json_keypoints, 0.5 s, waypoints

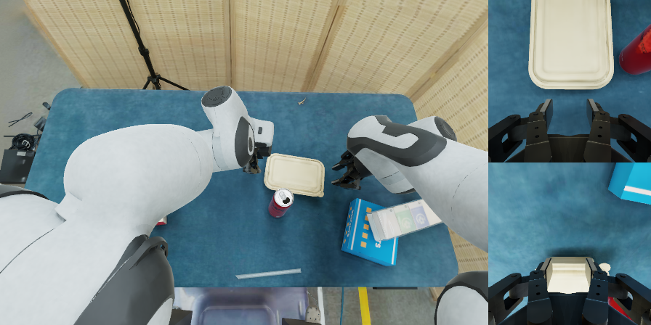R 527 -267 86, 3 34 -94, -100 8 0, 41. L 545 -15 85, -3 -34 -94, -100 7 0, 41. Camera 209 17 840, 40 1 -92, 9 -100 2
{"right": {"points": [523.5, -308.3, 198.6, 557.7, -269.8, 86.0, 496.7, -265.0, 85.7]}, "left": {"points": [548.4, 25.8, 198.3, 514.4, -12.7, 85.6, 575.6, -17.0, 85.3]}}

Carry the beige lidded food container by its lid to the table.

{"right": {"points": [520.9, -307.8, 195.8, 554.0, -268.5, 83.1, 492.8, -264.4, 83.2]}, "left": {"points": [547.5, 25.9, 198.3, 514.2, -12.9, 85.4, 575.6, -17.2, 85.6]}}
